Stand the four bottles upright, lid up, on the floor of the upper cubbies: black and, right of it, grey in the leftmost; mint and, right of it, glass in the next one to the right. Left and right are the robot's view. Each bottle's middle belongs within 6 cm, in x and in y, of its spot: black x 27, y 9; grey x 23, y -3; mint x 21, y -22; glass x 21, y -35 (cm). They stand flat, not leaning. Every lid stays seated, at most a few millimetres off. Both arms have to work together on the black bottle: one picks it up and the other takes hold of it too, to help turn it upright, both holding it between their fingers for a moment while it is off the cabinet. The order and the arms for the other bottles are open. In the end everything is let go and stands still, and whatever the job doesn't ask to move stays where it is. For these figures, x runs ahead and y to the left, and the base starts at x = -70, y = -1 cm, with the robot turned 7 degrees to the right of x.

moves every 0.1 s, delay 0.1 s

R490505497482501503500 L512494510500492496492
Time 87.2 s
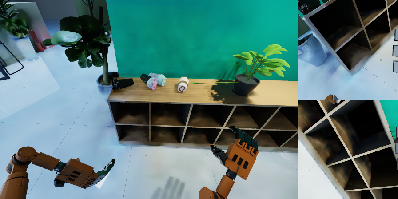C539 R612678361485577561401493485114e610642243 L409692343472527592596501529121e395640252 E500539

R487504496480500504500 L512496508499492496492
R481501494474499506500 L516493512500491494500
R477506492464500506500 L529486522499482490500
R470503492464497509500 L541479530500476486500
R469502492465496509495 L544477532500474484500
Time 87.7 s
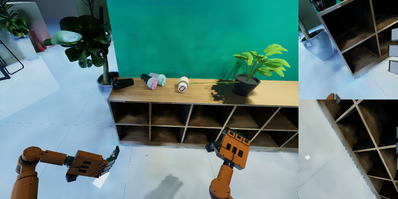C539 R604680358481597515402482493114e612641233 L419686352455532583585489551113e407640253 E500539

R465502492465494510495 L544477531500474484500
R459500491467486513500 L546477530501475484500
R467496496481486512500 L527487516500486491500e520495492
R462494494479481513500 L527487516499486490500e514496490
R460491489483468515500 L538480523500480486500
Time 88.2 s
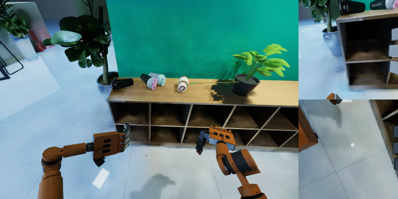C539 R588681354470588462407464490109e603641240 L437675366436544563556471577113e431636253 E500539

R471489495496477514500 L526485515501487491500
R472488495501476515500 L528485513500487490500e519492491
R481492495500480511500 L521491510500490492500e504499490
R480484495507479514496 L528485512501488489500
R471476493514471519500 L540477517500481484500
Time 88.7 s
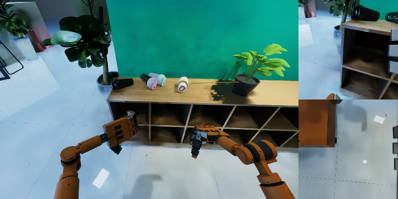C539 R572676349480576438432443453107e624637248 L452666376431558543524461589113e443631249 E500539

R468463493522471522500 L548471516500479480500e501499485
R466458494524476520500 L549469513501479478500e495502489
R481471496515488514500 L528484506500488488500
R489465500514498511500 L527483503498488487495
R479450501520500512500e516488497 L541471504497483479495e496500508
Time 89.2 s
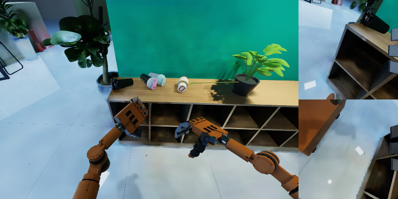C539 R559660346478588458474454415105e653625246 L472653383441578522481460590110e446629245 E500539

R475445497520506510500 L548465502494480473500e475507527
R479446499519512505500 L548463499492480472500
R478448497514517507495 L546462498491480473500
R480448498513520507495 L540464497491481474500e505482544
R485457498510518505500 L535470496492485478500
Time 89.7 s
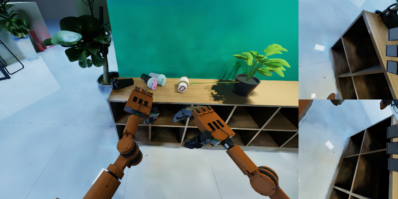C539 R548635345465593493465479409099e637635230 L493637383477597498441488580108e445627256 E500539

R488467498507515505500 L527475497494489483500
R494481500504508503500 L514487498496494491500
R498494500501502502500 L504496499e495497511
hold
L501502499
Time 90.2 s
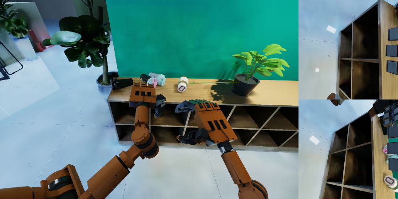C539 R543621345460591511447487416100e608638216 L505626382505599486428513568108e444620272 E500539

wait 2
B505501502
B510502503
B515503504
B518503505
B519504505
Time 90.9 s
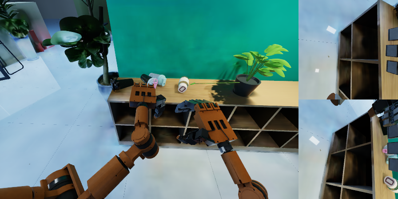C539 R538622346460591511447487416099e603640217 L500628383504599486428513568108e439621274 E500539

B519504505
B519504505
B519504505
B519504505
B519504505
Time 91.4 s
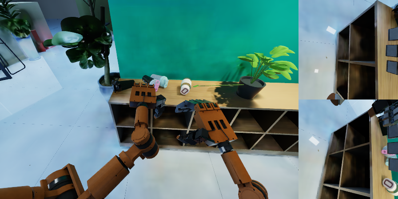C539 R540621345460591511447487416099e604638215 L502626381504599486428513569108e440620273 E500539

B519504505
B519504506
B519505505
B519505505
B519505505
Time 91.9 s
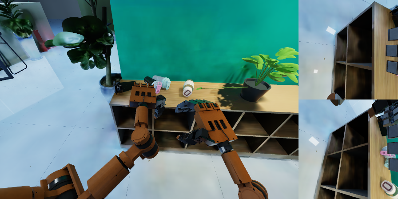C540 R538620338460591512447487416099e602637208 L500625375504599486428513569108e438619266 E500539

B519504505
B519504505
B519504506
B519504505
B519504505
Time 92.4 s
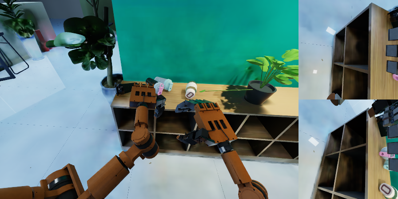C539 R536619346460591511447487416099e601636216 L498624383504599486428513568108e437618274 E500539

B519504505
B519504505
B519504505
B519504505
B519504506
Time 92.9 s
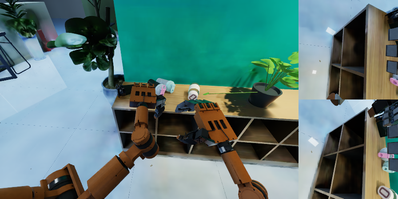C539 R539621343460591511447487416099e604639213 L501627380504599486428513568108e440620271 E500539

B519504506
B519504505
B519505505
B519505505
B519505505
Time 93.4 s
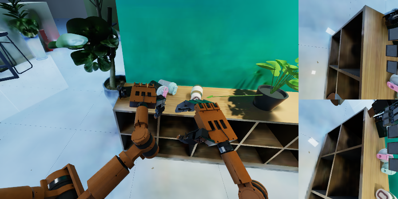C539 R539621343460591511447487416099e604638214 L500626380504599486428513568108e439620271 E500539

B519504505
B519504505
B519504505
B519504505
B519504506
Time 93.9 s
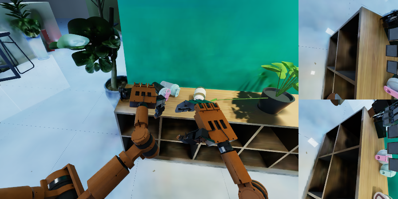C539 R539621344460591511447487416099e604639214 L501627381504599486428513568108e440620272 E500539

B519504505
B519504505
B519504505
B519504506
B519504506
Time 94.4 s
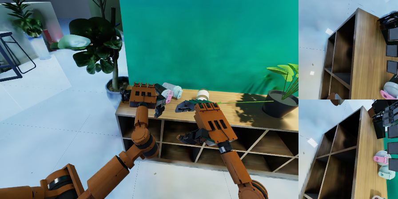C540 R540623342460591511447487416099e605640213 L502628379504599486428513568108e440622270 E500539

B519504505
B519504505
B519504505
B519504505
B519504505
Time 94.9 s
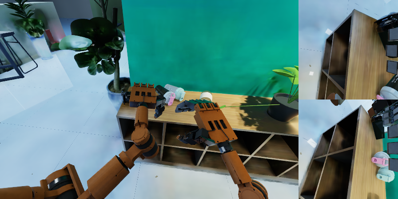C539 R542622344460591511447487416099e606640215 L503628381504599486428513569108e442621272 E500539

B520505505
B520505505
B520505505
B519504505
B519504506
